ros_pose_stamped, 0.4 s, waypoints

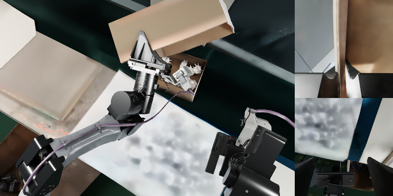R 276 -271 325, 51 -1 -86, 0 -100 1, 87. L 498 43 451, 85 5 52, 52 -21 -83, 6. Camera 68 -115 1050, 40 14 -91, 33 -94 0
right_pose: {position: {x: 0.2758, y: -0.2713, z: 0.3254}, orientation: {x: 0.965, y: 0.003, z: 0.263, w: 0.004}}
right_gripper: {position: 0.0870}
left_pose: {position: {x: 0.4982, y: 0.0426, z: 0.4515}, orientation: {x: -0.395, y: 0.290, z: -0.672, w: 0.556}}
left_gripper: {position: 0.0062}

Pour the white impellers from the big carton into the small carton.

right_pose: {position: {x: 0.2759, y: -0.2713, z: 0.3256}, orientation: {x: 0.965, y: 0.003, z: 0.264, w: 0.004}}
left_pose: {position: {x: 0.4844, y: 0.0911, z: 0.5223}, orientation: {x: -0.477, y: 0.210, z: -0.688, w: 0.505}}
left_gripper: {position: 0.0000}
